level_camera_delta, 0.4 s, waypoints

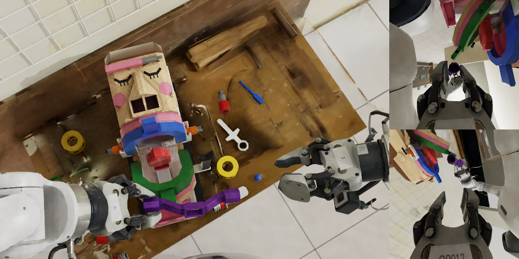R 132 776 137, -96 25 -10, -1 -38 -92, 36. L -72 833 97, 63 77 14, -12 -8 99, 25. Camera 1114, 0 97 26, 100 0 0

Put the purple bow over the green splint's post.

R500500500500500500501 L470520481492486489485
